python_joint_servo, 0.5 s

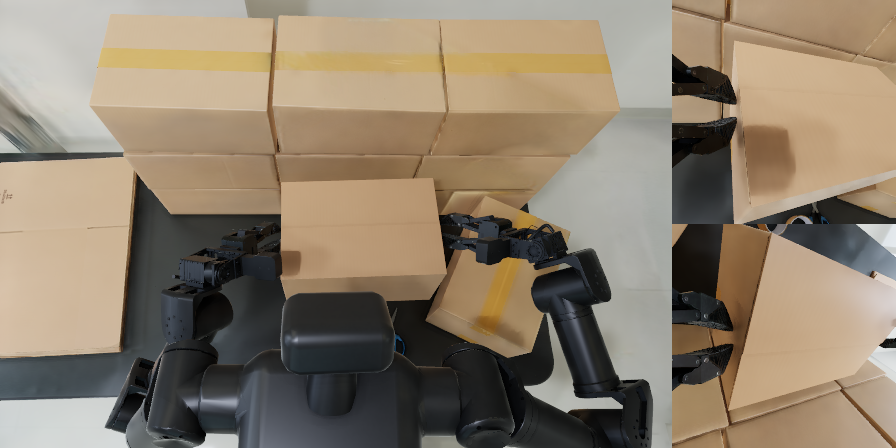R joints 26 -55 -25 -124 -4 -4 64, 382 -259 377, 38 65 -65, 85 3 53, 18. L joints 11 28 -9 -155 -53 33 -83, 360 122 378, 52 -47 -71, -82 -4 -57, 18. Camera -10 5 1444, 35 -2 -94, 0 -100 2
right.servo_j([0.452, -0.952, -0.442, -2.172, -0.078, -0.078, 1.111])
right.gripper.move(0.018)
left.servo_j([0.195, 0.495, -0.152, -2.704, -0.925, 0.569, -1.449])
left.gripper.move(0.018)

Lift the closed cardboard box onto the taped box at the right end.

right.servo_j([0.464, -0.945, -0.457, -2.183, -0.085, -0.091, 1.119])
left.servo_j([0.170, 0.480, -0.194, -2.700, -0.944, 0.580, -1.458])
